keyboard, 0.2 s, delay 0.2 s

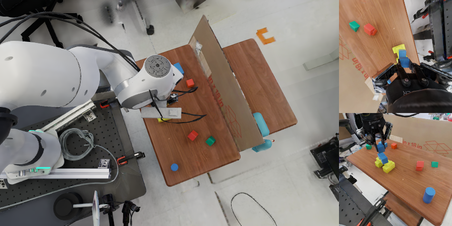R -30 912 278, 0 100 -1, -100 0 1, 30. Camera 1029, 0 97 25, 100 0 0

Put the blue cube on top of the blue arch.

> f9 w1 x30
